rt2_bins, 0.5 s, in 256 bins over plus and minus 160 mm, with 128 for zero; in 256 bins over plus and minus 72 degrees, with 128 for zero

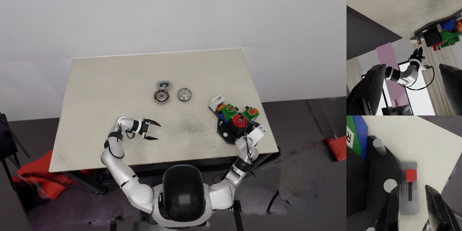R 291 -398 75, 38 -59 -71, -85 -53 0, 30. L 322 89 156, -6 -84 -54, 92 -26 30, 59. Camera -100 35 1049, 49 -3 -87, -5 -100 0

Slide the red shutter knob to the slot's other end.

0 132 124 112 129 129 128 164 128 128 128 128 128 128 70
